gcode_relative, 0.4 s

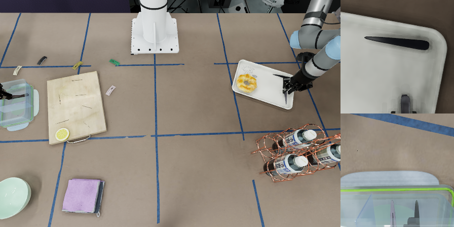R 394 -673 46, -7 33 -94, -98 -22 0, 12. L 409 653 29, 0 0 -100, 25 97 0, 24. Camera 853 1 810, -41 6 -91, 6 100 4

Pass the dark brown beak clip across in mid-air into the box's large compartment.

T1 G91 G1 X0.1 Y0.3 Z0.3 A0.0 B0.0 C0.0 S0.0
T2 G91 G1 X0.2 Y-0.1 Z-1.5
